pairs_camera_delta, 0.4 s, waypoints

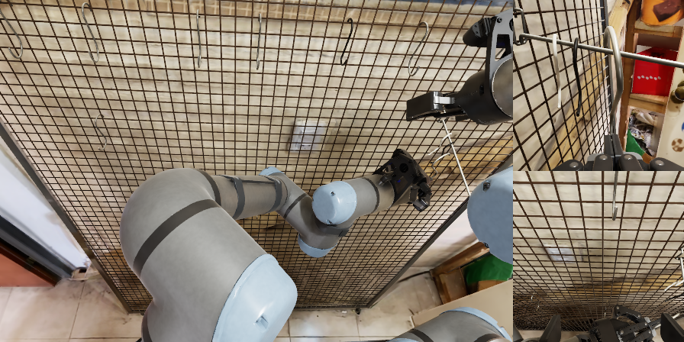R 303 -96 571, -10 4 99, 99 -1 10, 87. L 396 24 774, 84 -12 52, 41 77 -49, 4. Camera 1943, 6 -56 -83

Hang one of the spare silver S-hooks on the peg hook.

L: position x=+2 y=-1 z=-1 rotation rx=+0.0 ry=+0.5 rz=+0.3 grip=-3
